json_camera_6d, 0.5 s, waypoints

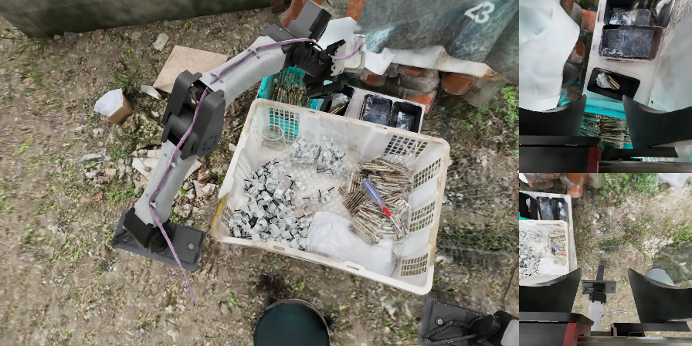R 533 14 503, 24 -27 93, 95 25 -18, 87. L 184 -226 927, 76 23 61, -14 97 -19, 68. Camera 1196, -13 -22 -97
{"right": {"position": [0.533, 0.014, 0.503], "rotation": [0.183, -0.932, -0.314, 0.953, 0.246, -0.176], "gripper": 0.087}, "left": {"position": [0.184, -0.226, 0.927], "rotation": [0.636, -0.063, -0.769, -0.140, 0.971, -0.195], "gripper": 0.068}}

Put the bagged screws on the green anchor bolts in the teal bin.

{"right": {"position": [0.533, 0.014, 0.503], "rotation": [0.183, -0.932, -0.314, 0.953, 0.246, -0.176], "gripper": 0.087}, "left": {"position": [0.214, -0.197, 0.979], "rotation": [0.803, 0.100, -0.588, -0.218, 0.967, -0.134], "gripper": 0.068}}
